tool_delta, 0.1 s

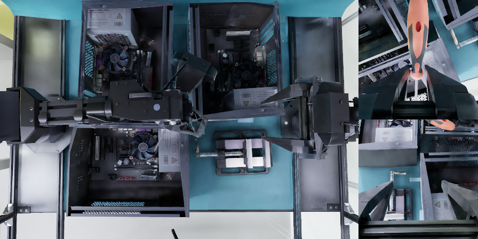R 199 473 20, -71 70 -1, -1 1 100, 68. L -10 558 32, -2 100 -1, 90 1 -43, 19. Camera 830, 2 100 5, 100 -2 0

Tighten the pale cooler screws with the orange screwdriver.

R500500500500500500501 L502501495499502553481
